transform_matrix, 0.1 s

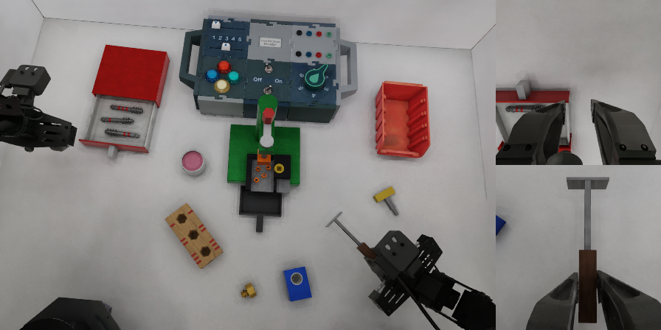R 204 -237 65, 37 37 -85, 77 -64 5, 15. L 378 420 83, 14 -1 -99, 4 100 0, 30. Camera 154 16 774, 29 1 -96, 9 -100 1
right matrix: 0.526 0.767 0.368 0.204 0.675 -0.640 0.368 -0.237 0.518 0.055 -0.854 0.065; gripper: 0.015
left matrix: -0.990 0.038 0.137 0.378 0.037 0.999 -0.007 0.420 -0.137 -0.002 -0.991 0.083; gripper: 0.030

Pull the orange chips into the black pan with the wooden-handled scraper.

right matrix: 0.460 0.789 0.407 0.192 0.713 -0.602 0.359 -0.189 0.528 0.125 -0.840 0.097; gripper: 0.000
left matrix: -0.990 0.038 0.137 0.378 0.037 0.999 -0.008 0.420 -0.137 -0.003 -0.991 0.083; gripper: 0.031
